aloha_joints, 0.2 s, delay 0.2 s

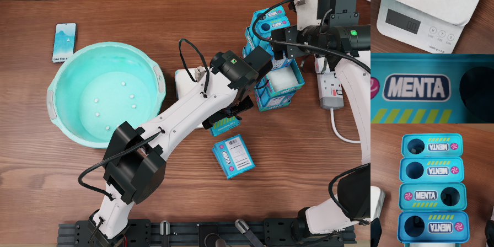R joints 4 98 94 -49 -8 -10, 449 -203 240, 57 16 -80, 27 -96 -1, 88. L joints -47 121 110 -79 -5 -72, 294 -37 141, 6 3 -100, 44 -90 0, 80. Camera 25 43 903, 30 1 -95, -1 -100 -2
[-0.823, 2.120, 1.927, -1.371, -0.081, -1.258, 0.90, 0.068, 1.715, 1.633, -0.853, -0.134, -0.171, 0.99]

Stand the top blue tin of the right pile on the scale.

[-0.793, 2.108, 1.881, -1.223, -0.478, -1.214, 0.43, 0.068, 1.715, 1.633, -0.853, -0.134, -0.171, 1.00]
